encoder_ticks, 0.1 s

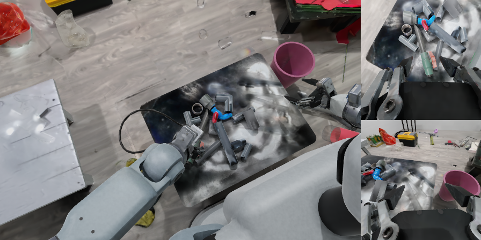R joints -121 68 71 135 27 -28 -30, 304 -336 381, 79 21 -58, 28 -96 2, 101. L joints 121 19 -65 -142 -83 38 -7, 281 102 387, 22 -43 -88, -89 -46 1, 68. Camera 132 226 1215, 28 -13 -95, -44 -90 0
670,2824,2861,3589,2356,1724,1703,101,3422,2260,1309,438,1108,2479,1972,68

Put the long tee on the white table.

670,2824,2861,3589,2356,1724,1703,101,3429,2427,1275,447,1010,2451,1934,61
